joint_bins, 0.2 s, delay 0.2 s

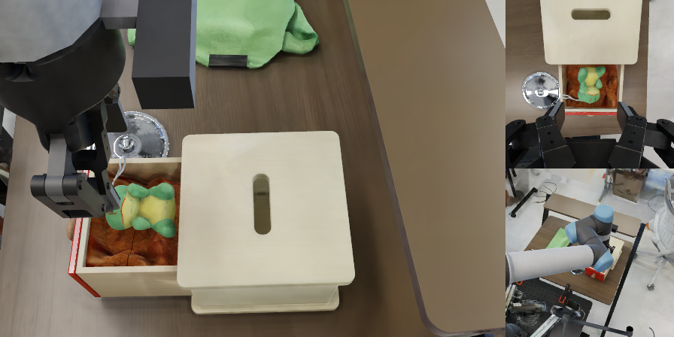R joints -216 -73 102 -118 -90 -34, 534 -226 203, -1 0 -100, -4 -100 0, 57. Camera 628 -414 541, 3 45 -89, 100 -7 0

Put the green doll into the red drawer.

128 128 128 128 128 128 172
